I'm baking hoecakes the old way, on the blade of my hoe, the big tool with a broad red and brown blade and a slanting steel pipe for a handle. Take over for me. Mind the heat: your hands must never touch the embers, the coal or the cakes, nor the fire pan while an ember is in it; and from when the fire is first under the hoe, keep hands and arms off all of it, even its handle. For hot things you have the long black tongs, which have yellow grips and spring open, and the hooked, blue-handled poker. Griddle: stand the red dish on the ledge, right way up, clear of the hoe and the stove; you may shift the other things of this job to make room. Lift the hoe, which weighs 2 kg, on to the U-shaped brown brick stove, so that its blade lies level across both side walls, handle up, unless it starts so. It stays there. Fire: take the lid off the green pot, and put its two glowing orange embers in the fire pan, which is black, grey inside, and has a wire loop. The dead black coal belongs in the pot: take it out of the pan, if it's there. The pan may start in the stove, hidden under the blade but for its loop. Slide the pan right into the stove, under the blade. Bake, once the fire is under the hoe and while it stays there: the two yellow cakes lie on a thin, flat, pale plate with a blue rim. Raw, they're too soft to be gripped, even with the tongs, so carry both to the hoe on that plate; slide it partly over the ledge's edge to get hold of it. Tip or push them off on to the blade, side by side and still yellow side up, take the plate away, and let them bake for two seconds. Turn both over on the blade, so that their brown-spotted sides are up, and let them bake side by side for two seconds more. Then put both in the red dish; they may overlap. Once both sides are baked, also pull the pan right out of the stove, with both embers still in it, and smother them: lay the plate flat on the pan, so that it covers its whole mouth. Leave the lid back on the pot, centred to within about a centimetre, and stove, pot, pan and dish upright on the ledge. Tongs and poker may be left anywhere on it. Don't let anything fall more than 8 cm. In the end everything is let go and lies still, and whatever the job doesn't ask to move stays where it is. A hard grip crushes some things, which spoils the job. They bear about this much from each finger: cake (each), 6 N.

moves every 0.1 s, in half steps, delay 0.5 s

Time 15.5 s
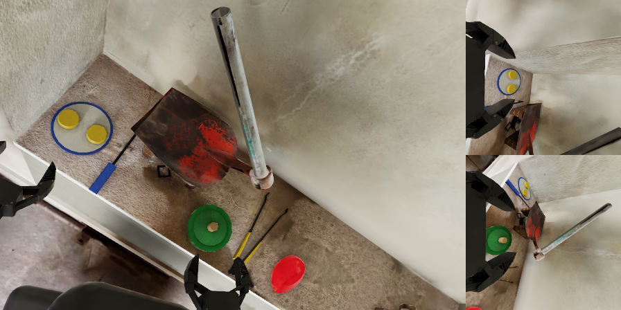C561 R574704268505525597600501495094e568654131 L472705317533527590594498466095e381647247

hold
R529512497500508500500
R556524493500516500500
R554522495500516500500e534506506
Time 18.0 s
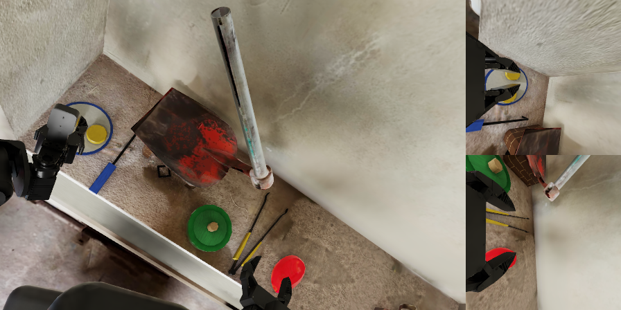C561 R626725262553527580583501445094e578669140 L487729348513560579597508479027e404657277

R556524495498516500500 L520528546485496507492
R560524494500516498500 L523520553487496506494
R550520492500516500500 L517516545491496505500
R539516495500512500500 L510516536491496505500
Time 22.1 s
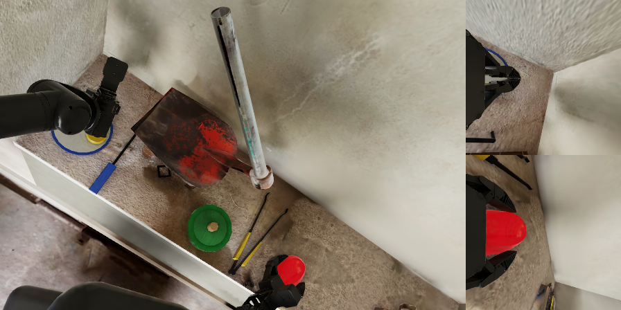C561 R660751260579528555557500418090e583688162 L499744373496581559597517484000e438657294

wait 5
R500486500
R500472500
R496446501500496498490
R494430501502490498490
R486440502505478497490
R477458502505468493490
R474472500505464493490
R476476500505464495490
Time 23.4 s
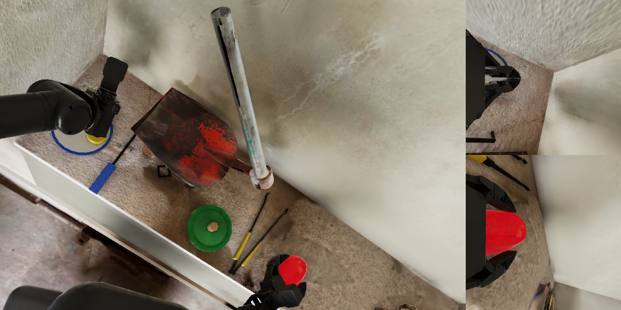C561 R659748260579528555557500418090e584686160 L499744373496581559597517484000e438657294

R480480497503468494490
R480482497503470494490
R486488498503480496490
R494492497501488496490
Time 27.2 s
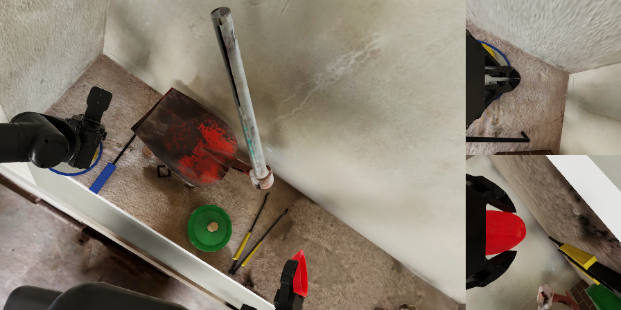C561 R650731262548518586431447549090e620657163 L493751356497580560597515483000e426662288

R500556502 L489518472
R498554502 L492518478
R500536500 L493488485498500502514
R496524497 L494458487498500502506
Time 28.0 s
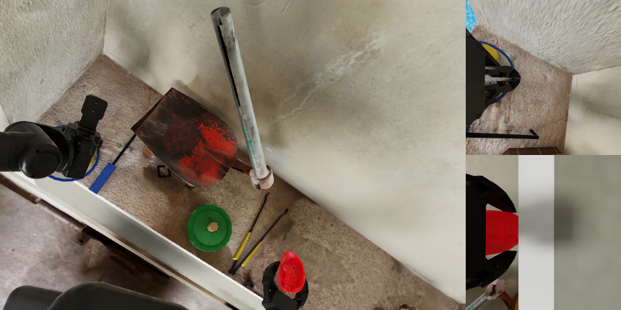C561 R650743261548517586413500549090e617666167 L491751350497580559597516483001e421662286

R491512492 L512466466510520490512
R490518490 L514468452513528484510
R489516492500498502514 L512472441513530484515
R492506499500498502507 L513472439513530484511
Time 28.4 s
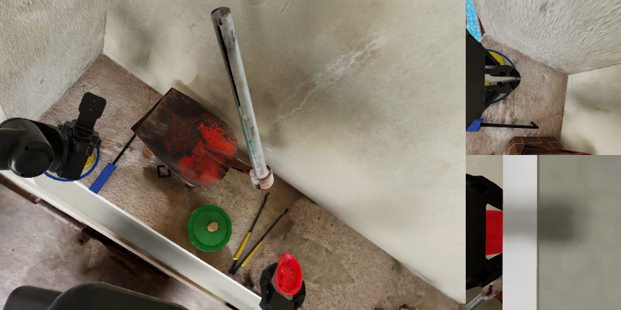C561 R649746260548517586413500549090e614670167 L491741347502579561597514479004e416658285

R495500503500500500506 L516470440513532482516
R495500503 L513470439513530482512
R487496483 L510472441513530484516
R476492465 L513472439513530484512
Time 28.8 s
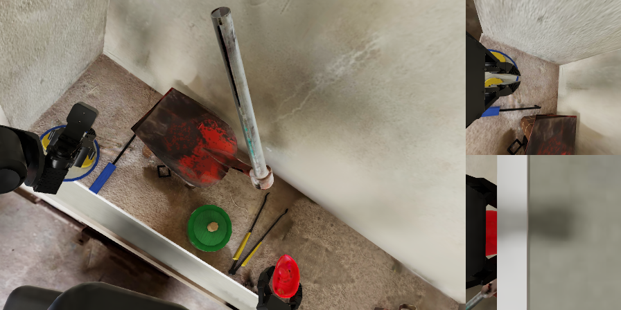C561 R648749258548517586413500549088e612672166 L494732340521572566593507463015e406654279

R469484454 L512472441513530484516
R471472454 L512472441513530482512
R480452472 L509476451511524486516
R488446488 L505484458508518489511
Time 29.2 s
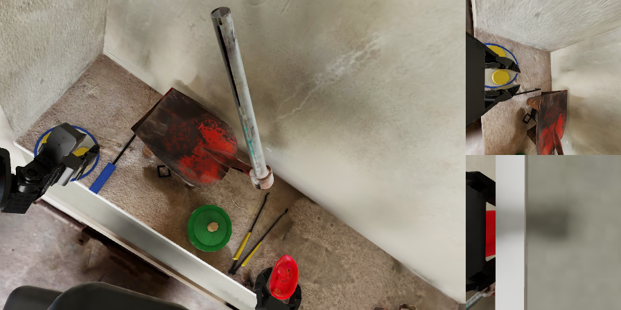C561 R648749257548517586413501549094e612672166 L498725329545561566582501443032e395651271

R492446499 L505486468506516491507
R490458496 L502492474505512493500
R492466497 L501492482505508495508
R492472499 L501496482503508496507
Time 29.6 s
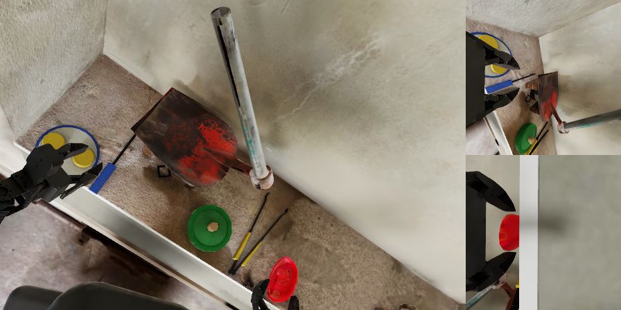C561 R643745248548517586413501549094e613667162 L501719318566547559567499426049e389648263

R494476499 L500494488503508496506
R494480499 L498496489503506496500
R494484499 L497496491
R494484501 L500498490500504498500
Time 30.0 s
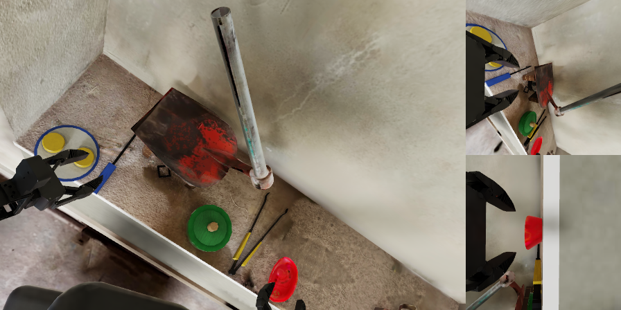C561 R642735247548517586413501549094e619657161 L503715312575539554559499419059e387647260

R496484501 L502496488503506496500
R496484499 L500496490
R496490499 L497502495
R496496501
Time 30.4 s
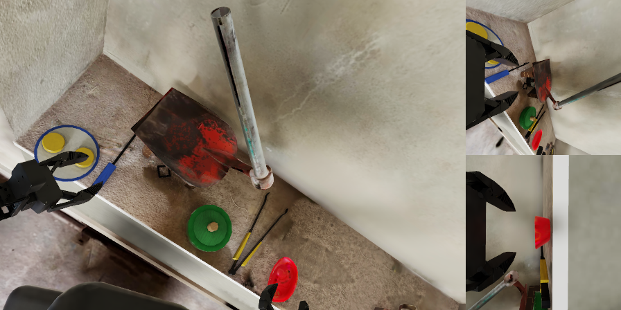C561 R642731246548517586413501549094e621653162 L504714310578536551554500416065e386647259

R498498502
R498498502
R498498502
R498498502
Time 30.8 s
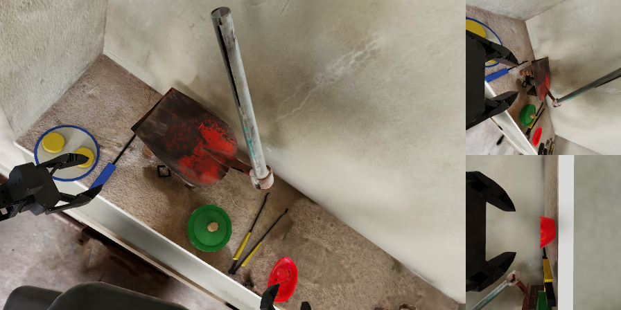C561 R642729246548517586413501549094e623650162 L504713308580534549552500415065e386647258

R498498502
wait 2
R472490511500500500492
R445482523500500500492
R447484523502500502484
R476492510523508541484
R496500501543516579484
R497504495548518587484
R492500499553518594486
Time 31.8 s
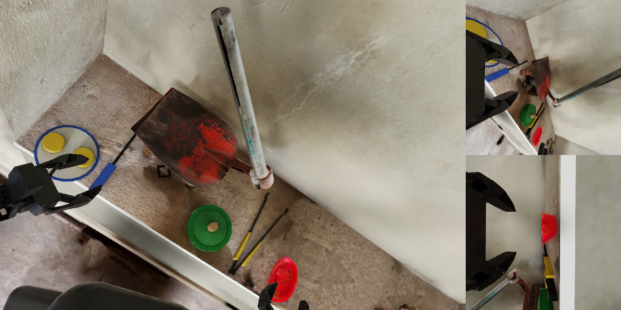C561 R638727248548517586413501549092e623650162 L504713308580535549552500415065e385647258

R492498497559522606491e465482443
R493496495569526619500e446468416
R495486491578532633500e432462401 L528506489500502500500
R499466494589536641500e429460407 L554512479500504500500
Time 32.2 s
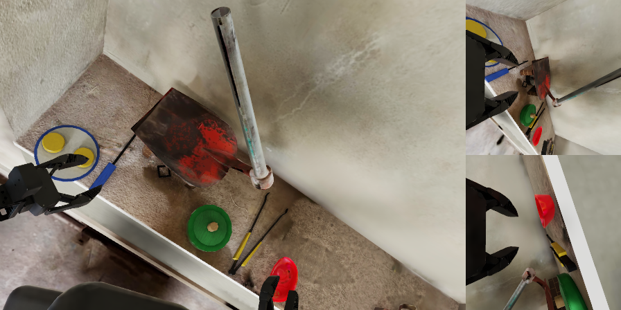C561 R634726250548517586422463551072e620653161 L504713308580535549552500415065e385647258

R508446499575532604500e445468430 L544510481
R520436501566532587500e454476447 L541512485500504500500
R518464501549522569500 L554518481500504500500
R509492497535514559500 L565518475500506500500
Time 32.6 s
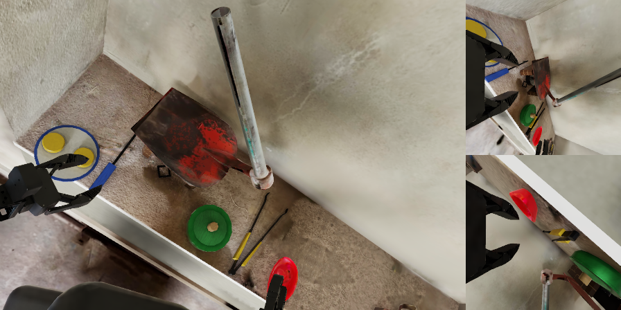C561 R632731250546523586455423545061e617653156 L505713308580534549552500415065e386647259

R507500495531512556500 L563518478500506500500
R507500495535512559500 L565518479
R507500497533514558500 L562518480500504502500
R506502499531514558500 L565516479500506502500
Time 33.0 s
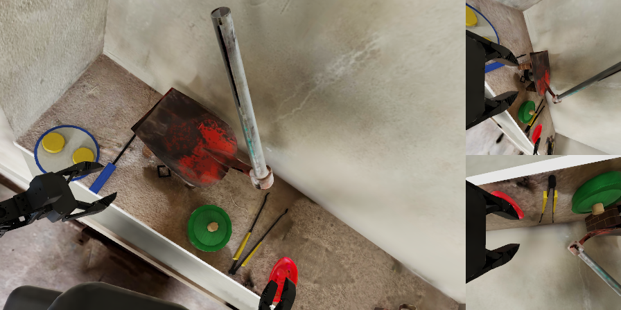C561 R632726250547518586523403507061e608649145 L514715304581534547550500413065e391653264

R502502498534512561500 L566516481
R501504496533512558500 L562516480500504500500
R501504496533512558500 L563518478500506500500
R500502500534512561500 L564518481
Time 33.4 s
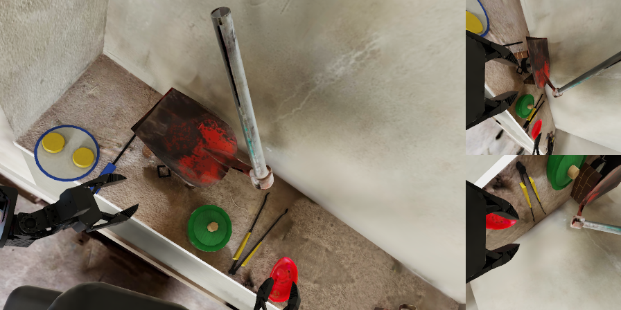C561 R632725250547517586562424481061e604650142 L527719299583534544547499412065e400660270

R500504498533512556500 L564518481500504500500
R483512517517510531500 L565518479
R470522535501508508500 L564518481500504500500
R464518545500506502500 L563516478500506500500
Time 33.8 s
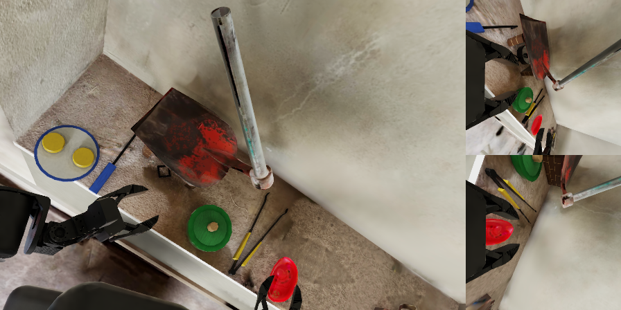C561 R633725250548517586585466460061e600655142 L541722294585534541544499410065e410667275

R464520546499506504500 L560518484
R461524550497506504500 L558516484500504502500
R461518548500506502500e470548519 L551514485
R467514539500506502500e469542517 L542510489
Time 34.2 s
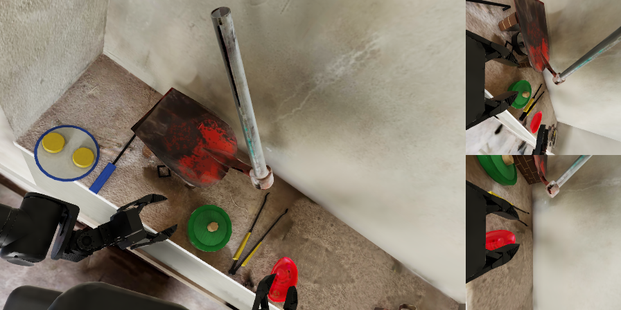C561 R631727252550518585586499450061e597661143 L554725290586534539541500409065e422673278

R476512532500506502500 L534510492500502500500
R481510527 L525510494
R482508521500502502500 L521506497
R487510514 L519504495
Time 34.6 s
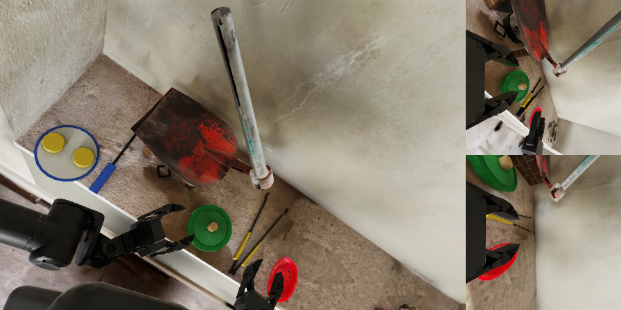C561 R624732261553521582584499446061e593669146 L566728285587534536538500408065e433678278

R487506514500502500500 L516504499
R490506512 L513504498502502500500
R490508510500502502500 L512504500
R492508511 L513504498
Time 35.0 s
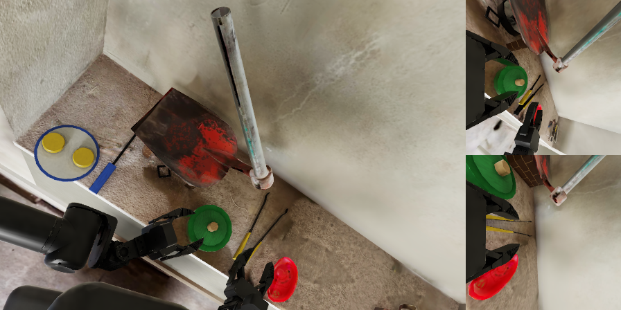C561 R620734267556522580582500443061e589675150 L572730283587534534537500407065e439680278

R490506510 L513502498
R495504505 L508502499
R498504502 L504502501
hold
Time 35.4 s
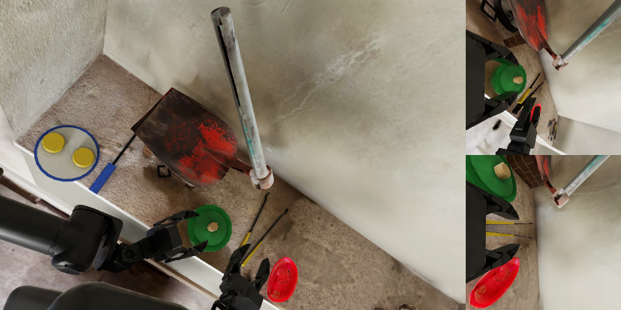C561 R617736270557522579581500442061e588678151 L575730282588534534536500407065e442681278

hold
hold
L515510509
L528520515
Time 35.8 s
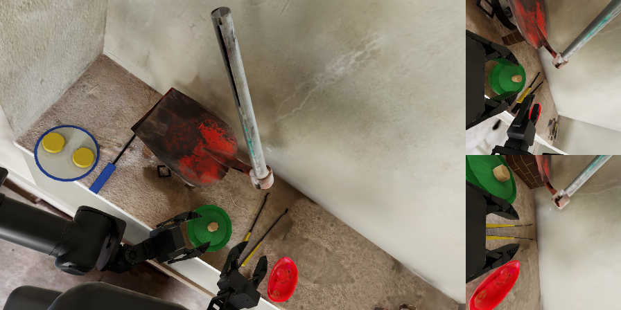C561 R616736271557522579581500442061e587679152 L577731281588534534536500407065e443682277

L532524516
L532524516
L532524516
L534524516
L519514509500500502492
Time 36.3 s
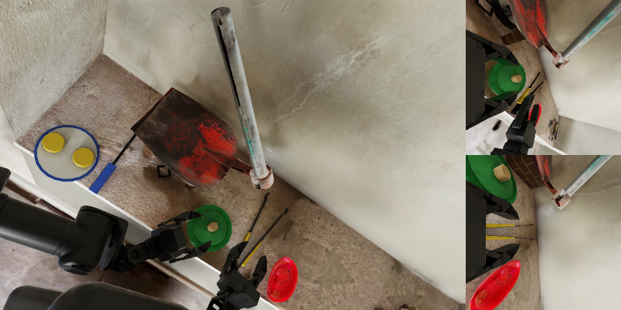C561 R616737271557522579581500442061e587679152 L579732282588534534536500407065e445682277

L506504503500500502492
L502500502500500500484
L502498502500500498484
L502496502500500498484
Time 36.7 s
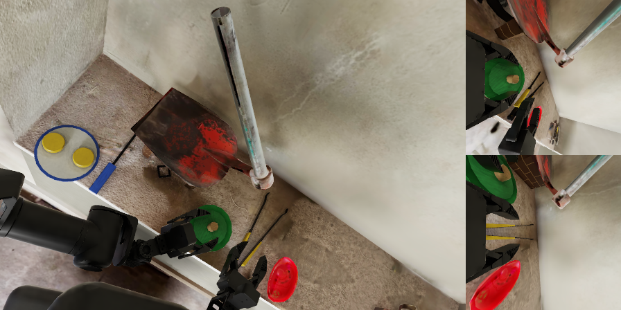C561 R616737271557522579581500442061e587679152 L585737285588534534536500407065e452684275

L500498500498500500484
L500498500498500500484
L500498500500500500484
L500500500500500500484
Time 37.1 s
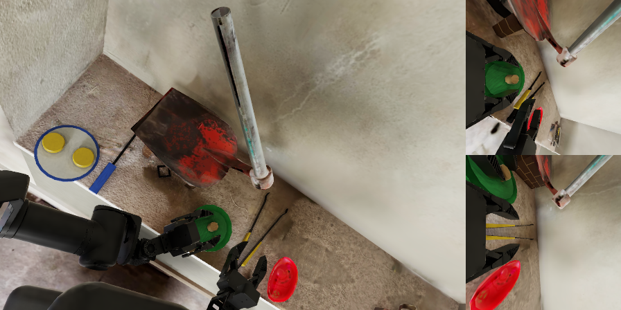C561 R616737271557522579581500442061e587679152 L587738286588535534536500407053e454685274

L500500500500500500484
L500500500500500500484
L500500500500500500485
L500500500500500500492
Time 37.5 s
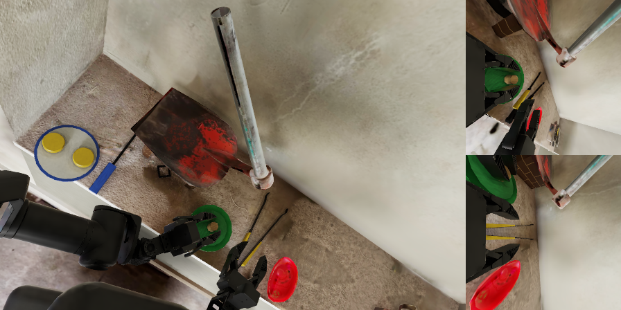C561 R616737271557522579581500442061e587679152 L587738286588534534536500407033e454685274

L500500500500500500492
L500500500500500500492
hold
hold
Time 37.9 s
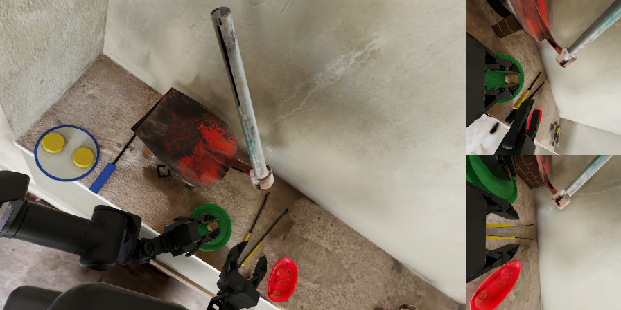C561 R616737271557522579581500442061e587679152 L587738286588534534536500407024e454685274

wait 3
R505522505500502500500 L500476500
R510546512 L500452500
R512554514 L485432506500504498490
R514548515 L466430508500506498490
R508530510 L472454509e459482515
R507518507 L464472506502508498490e452486508
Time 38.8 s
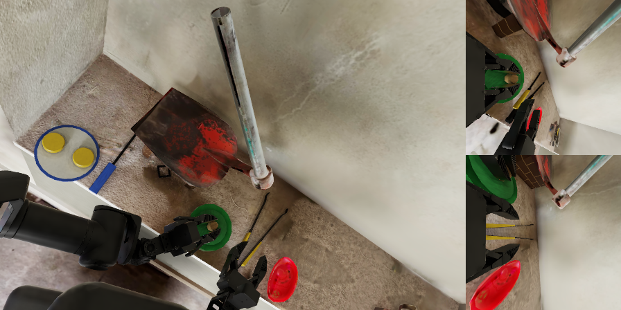C561 R616738271557522579581500441061e586680153 L587738286587535534536500407024e453684275

R507516507 L443482502500512498490
R508518510 L427486512500510500490
R505512505 L461484505500506498490
R502504502500502500492 L461486505500508498490
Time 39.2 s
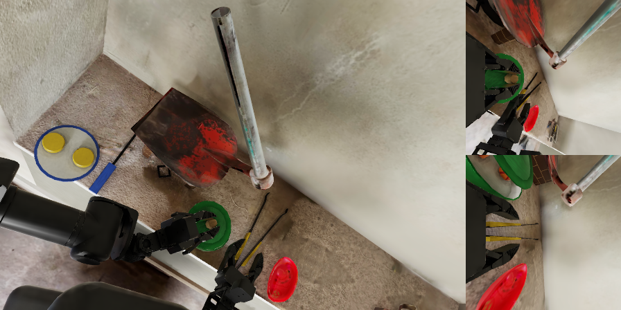C561 R618747274557522579581500441061e584685159 L582728287588535532534500406024e446680280

R500502500500502500492 L443484502500512498490
R500502500500500500484 L427488514502510500490
R502502498498500500484 L459488505500506498490
R500500498500500500488 L459488505500504498490
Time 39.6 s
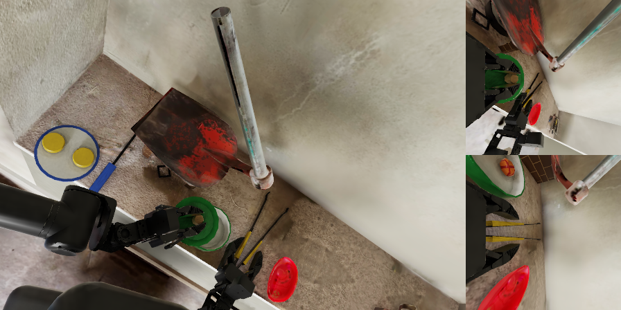C561 R620750275557522579581500441061e583687161 L571725288590535526528500404024e434676281

R500498500500500500494 L442484504
L429488514502504500490
L459488505
L458488507
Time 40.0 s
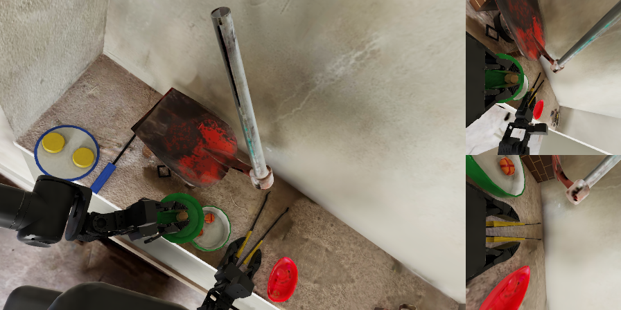C561 R620750276558522578580500441049e583688162 L560724289591535521522500402024e423670281

L444484507
L429488514500498500490
L458490507
R502486498 L459490505500496498490
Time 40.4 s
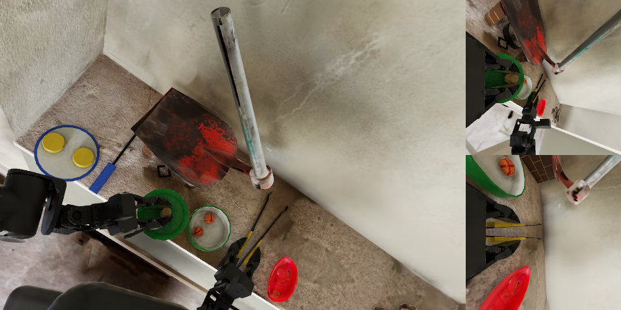C561 R620750276558522578580500441043e583688162 L549722290592535518519500402024e413665279

R502472498 L444486507500494498490
R502464500 L429492512500492500490
R502478500 L459492503
R502470500 L459492505498494498490
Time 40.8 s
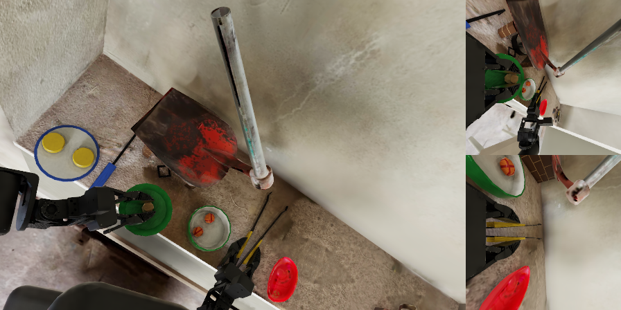C561 R619750276558522578580500441043e583688161 L537721292592535518520500402024e404660275

R502460500 L448488507498490498490
R502452502 L441494510500488500490
R500464500 L457492505500492500490
R500472500 L465492504500494500490
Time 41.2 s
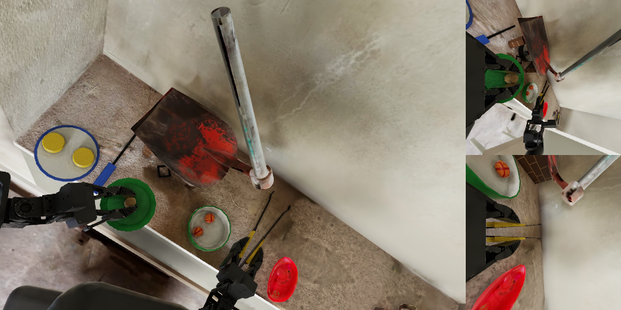C561 R619746276558523578580500441043e585685159 L526719294591535523524501403024e396656269

R502478500 L471492503500496498490
R502482500 L477494502498496498490
R502486500 L481496503
R502488500 L486496502500498500490
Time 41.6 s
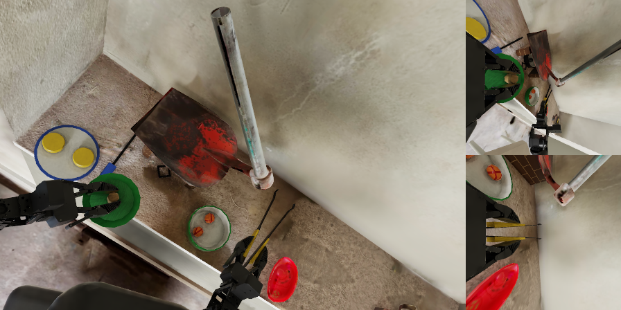C561 R620739276558523578580500441043e587682156 L516718296589535528530500405024e391652264

R502488500 L488494500500496498490
R502490500 L488494500
R502490500 L486496502
R502490498 L489496502500498500490
